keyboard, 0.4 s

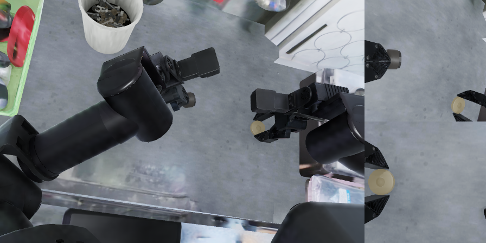R 455 729 219, 0 100 0, 4 0 100, 43. L 232 722 279, 55 82 15, 27 0 -96, 0. Camera 780, 29 92 27, 95 -30 0

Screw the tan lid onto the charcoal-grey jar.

R> d1 x43 L> f2 w1 k1 e1 j3 z41
